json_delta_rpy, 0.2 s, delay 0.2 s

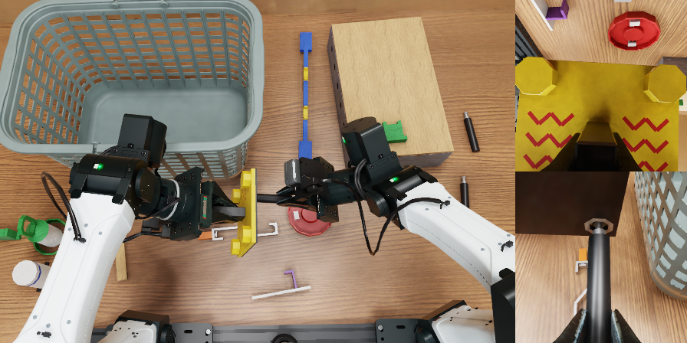R 240 12 147, -1 87 -49, 100 1 -1, 14. L 197 102 214, -3 -71 -70, 100 1 -5, 17. Camera 21 35 895, 34 3 -94, -2 -100 -4

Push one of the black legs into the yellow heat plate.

{"right": {"grip": 0.00}, "left": {"position": {"x": 0.0, "y": 0.3, "z": 0.4}, "grip": 0.00}}
